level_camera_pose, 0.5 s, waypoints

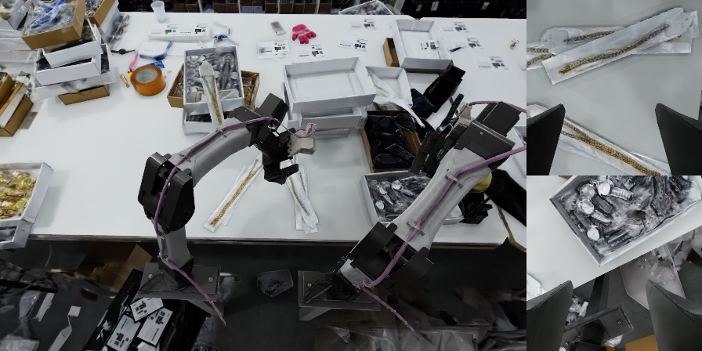R 404 609 354, 24 87 44, 87 1 -49, 69. L 55 725 454, 59 81 -1, -2 0 -100, 87. Camera 878, 0 86 51, 100 0 0
R601652339524587544587501451069 L514681364559581499498500400087

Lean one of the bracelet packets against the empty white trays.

R605649337524585546588500453070 L519682362559580492489498401087
